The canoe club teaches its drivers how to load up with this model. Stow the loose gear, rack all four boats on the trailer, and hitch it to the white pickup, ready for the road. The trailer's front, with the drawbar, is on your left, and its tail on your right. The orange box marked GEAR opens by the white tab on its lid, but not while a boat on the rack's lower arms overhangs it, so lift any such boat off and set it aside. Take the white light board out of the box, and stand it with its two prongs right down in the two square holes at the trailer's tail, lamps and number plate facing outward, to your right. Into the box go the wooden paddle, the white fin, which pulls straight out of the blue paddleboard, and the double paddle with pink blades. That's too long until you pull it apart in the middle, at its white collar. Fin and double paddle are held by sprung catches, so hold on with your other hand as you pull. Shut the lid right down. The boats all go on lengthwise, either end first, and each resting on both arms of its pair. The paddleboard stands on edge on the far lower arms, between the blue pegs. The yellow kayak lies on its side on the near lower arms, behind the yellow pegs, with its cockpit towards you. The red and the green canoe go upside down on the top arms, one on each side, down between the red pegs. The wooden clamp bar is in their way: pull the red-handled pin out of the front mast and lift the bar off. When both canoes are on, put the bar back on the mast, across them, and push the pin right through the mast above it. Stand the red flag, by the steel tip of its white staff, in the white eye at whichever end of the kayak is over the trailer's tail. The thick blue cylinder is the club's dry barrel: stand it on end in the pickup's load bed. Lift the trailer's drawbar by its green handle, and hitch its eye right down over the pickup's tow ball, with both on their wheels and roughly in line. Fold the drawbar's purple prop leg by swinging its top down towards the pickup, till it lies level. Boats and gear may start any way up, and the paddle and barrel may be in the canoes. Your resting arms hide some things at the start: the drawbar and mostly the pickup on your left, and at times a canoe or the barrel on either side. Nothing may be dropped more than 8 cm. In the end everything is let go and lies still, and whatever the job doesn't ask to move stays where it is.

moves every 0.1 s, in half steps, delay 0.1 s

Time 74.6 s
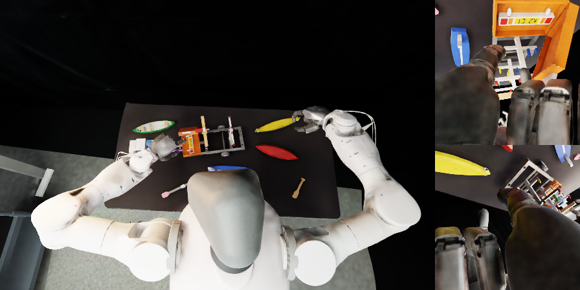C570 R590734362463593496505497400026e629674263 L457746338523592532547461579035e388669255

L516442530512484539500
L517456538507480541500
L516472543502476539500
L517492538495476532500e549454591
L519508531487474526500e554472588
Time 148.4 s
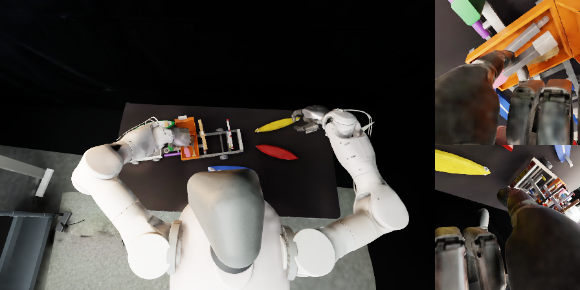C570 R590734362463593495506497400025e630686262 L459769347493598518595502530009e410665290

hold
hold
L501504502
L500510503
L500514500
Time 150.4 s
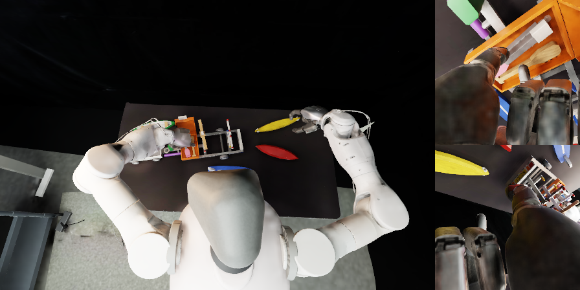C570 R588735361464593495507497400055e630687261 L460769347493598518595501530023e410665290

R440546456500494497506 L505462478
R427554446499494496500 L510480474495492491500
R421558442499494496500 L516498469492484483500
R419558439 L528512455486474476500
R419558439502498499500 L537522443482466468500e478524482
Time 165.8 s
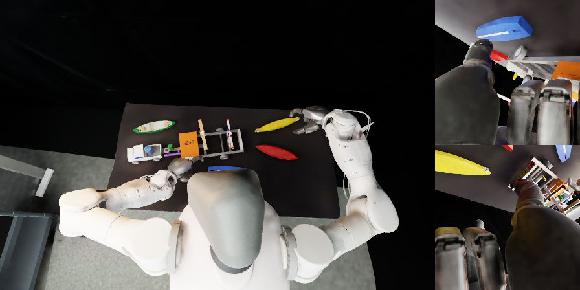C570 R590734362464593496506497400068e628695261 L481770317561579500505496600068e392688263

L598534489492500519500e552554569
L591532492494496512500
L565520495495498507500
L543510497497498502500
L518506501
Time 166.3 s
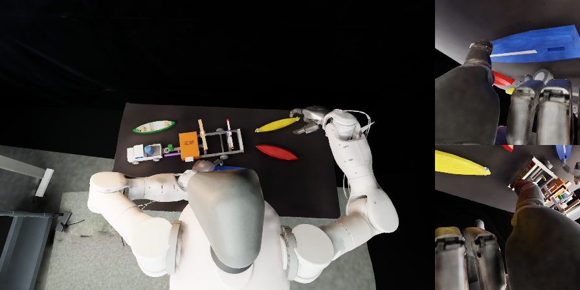C570 R590734362464593496506497400068e628695261 L503778314549587495504504600068e403699279

L504502499
hold
hold
L505510506
L510520510
L516524510
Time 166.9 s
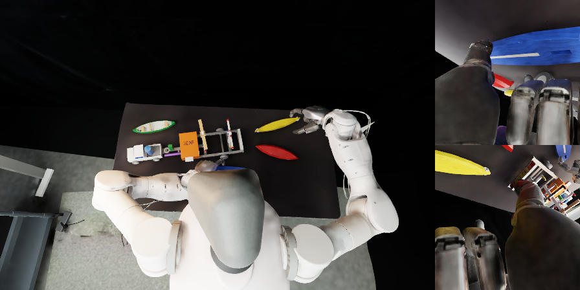C570 R590734362464593496506497400068e628695261 L505780315549587495503504600068e406701281

L517526512
L516524510499502498500
L513522507
L508512504
hold
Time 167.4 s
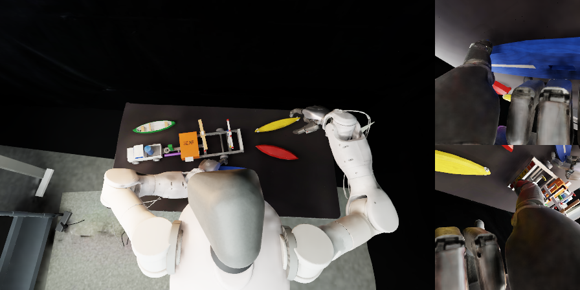C570 R590734362464593496506497400068e628695261 L509786318549587494504504600068e411705284

L500500500500500500468
L500500500500500500468
L500500500500500500489
L500500500500500500489
L500500500500500500489
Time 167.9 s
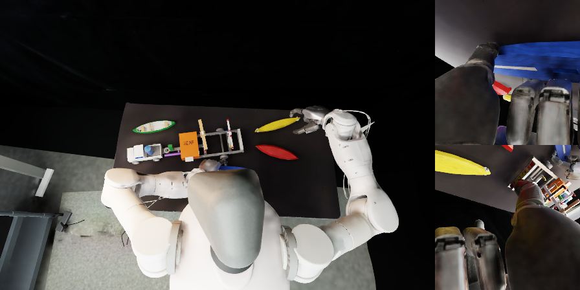C570 R590734362464593496506497400068e628695261 L509786318549587494504504600051e411705284

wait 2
L501484504
L499468508
L499464511
L499466511
L499482506
L498496501
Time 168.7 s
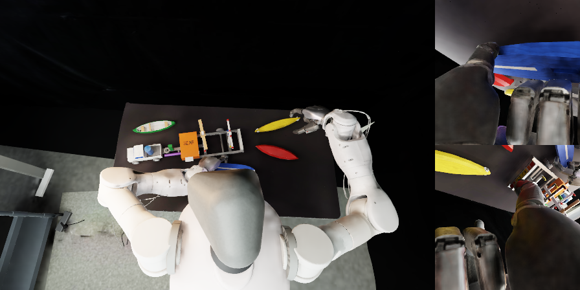C570 R590734362464593496506497400068e628695261 L509779320549587494504504600051e409702284

hold
hold
hold
R493506491495502507460 L510494497503506498490
R486512483490502513460 L519490495506514495490
R474522467483506524487 L539480492514528492490
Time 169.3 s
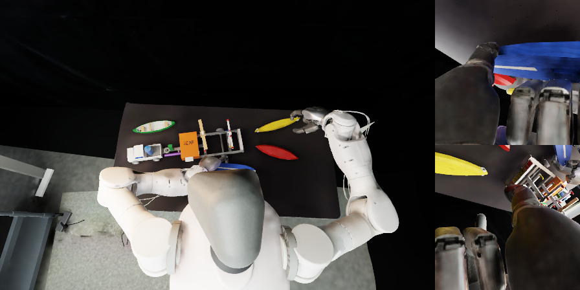C570 R589734361460592493505495400036e629696260 L510778319550586494508503600051e410702285

R463530453476510534500 L557470488523538490490
R460540445468512538500 L575460492532542498490
R456542441465514543500 L588454499538544503490
R457540442463516544500 L592454507542542508490
R461540447464516541500 L590454514546538513490
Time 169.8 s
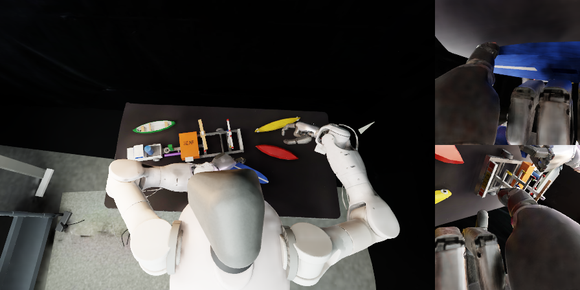C570 R578743347429567477501469405028e630699254 L529769318550587498543477587051e418700292

R465536456467516536500 L576454529545536515490
R472532464471516531500 L565458541545534518490e554478534
R483522475480510520500 L554458552546530523490e552472530
R490516485487506513500 L546458558545528525490
R495508494493504508500 L539458559541526526490
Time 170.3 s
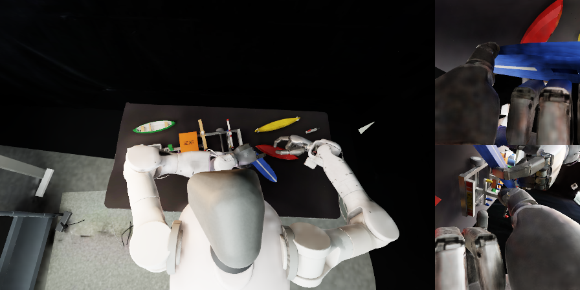C570 R570751337411538474502446416028e630701250 L547757328537590523573457553051e433693302

L531462552535522526490
L520472538525514519490
L513484523517508512490
L506492511508504507490
L502498503
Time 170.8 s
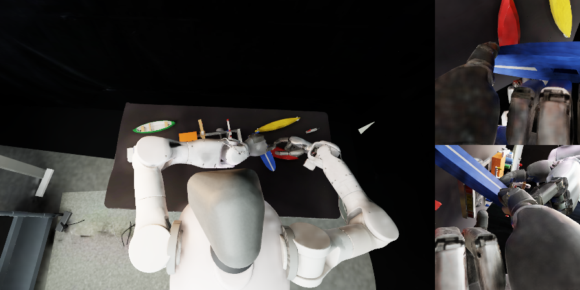C570 R570752337410536474502444417028e630702249 L553750338525588541587461530051e443683307

hold
hold
hold
R489502499
R479504499
R472506499
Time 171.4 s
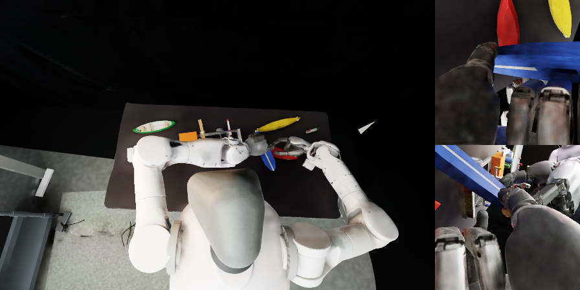C570 R568752337410535474502445417028e630702250 L553750339525588541587461530051e444683307

R469508499
R472506497
R476504499
R487504500
hold
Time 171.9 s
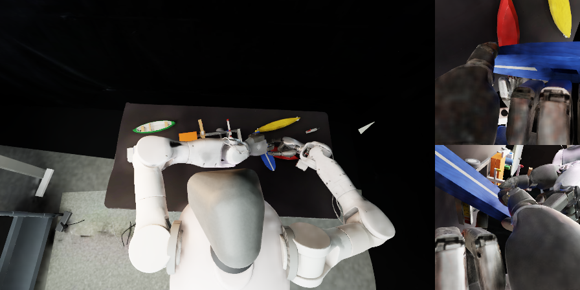C570 R562754337410535474502444417028e629704251 L553750339525588541587461530051e444683307

R500500500500500497471
R500500500500500497471
R500500497500500500491
R500500497500500500491
R500500500500500500491
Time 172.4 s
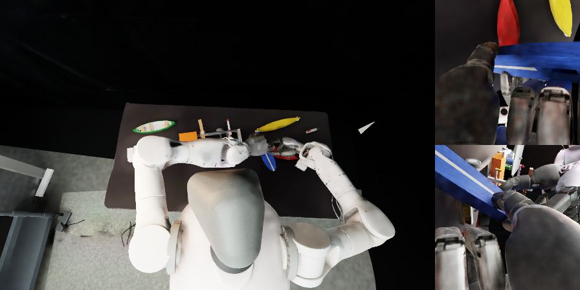C570 R561754336410536475501445417011e629704251 L554750338525588541587461530052e444683307

hold
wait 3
L500500500500500500523
L500500500500500500523
L500500500500500500513
hold
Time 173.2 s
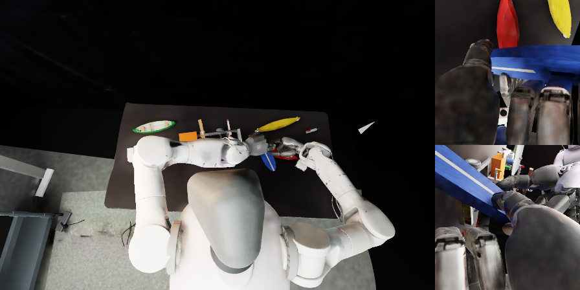C570 R561754336410536475501445417011e629704251 L553750339525588541587461530068e444683307

hold
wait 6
L496490495
L493480491
L489466486
L485458481
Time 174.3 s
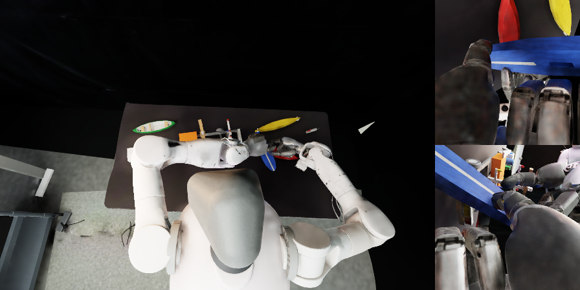C570 R561754336410536475501445417011e629704251 L552747337525588541587461530069e442681307

L487466487
L491476492
R489494511505494493492 L479484499496496501500
R479490524510488487492 L465488504494494502500
R457478549520478480492 L435484511487488506500
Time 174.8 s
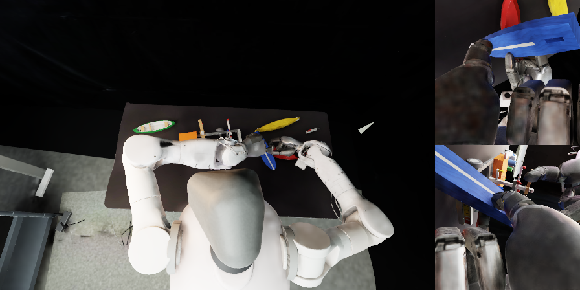C570 R560753338412540473502447415011e628705254 L548740334524589539587462532069e435676305

R440470570528472471492 L408480516479482506500
R429464581531476468492 L392478524478478505500
R425462589532480470492 L385476525477474506500
R422462592530488477492 L383478529475472504500e426472451
R422462592525496483492 L382482532477470503500
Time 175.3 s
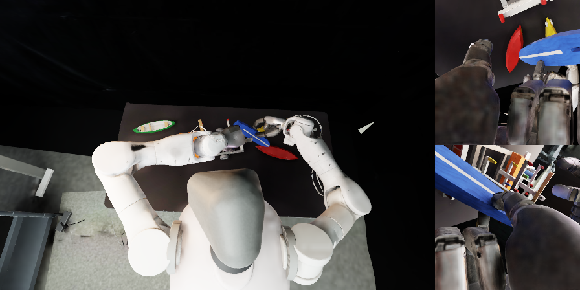C570 R543745359433569472508469405011e615708274 L522734339514596524580475555069e417671296

R417466586521502488492 L384486533478470502500
R413470581522506493492 L384488533478470497500
R415488564518504491492e435484554 L381492533478466497500
R416500548514502486492e436482548 L379494531478466497500
R414522530516498472492 L383496529478466492500
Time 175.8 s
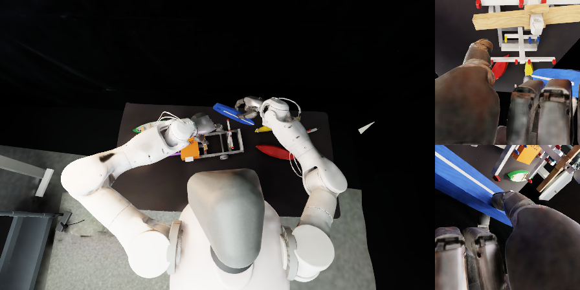C570 R521739380442581488503488401011e597706291 L490731348510599506560489579069e402669282

R410538515519494462492 L381500527480466490500
R414548497517486456492 L380504523483466491500
R419556485514480450492 L380504523486466488500
R440546476509482457492 L382506522487466487500
R455534469503482465492 L381508520490464487500
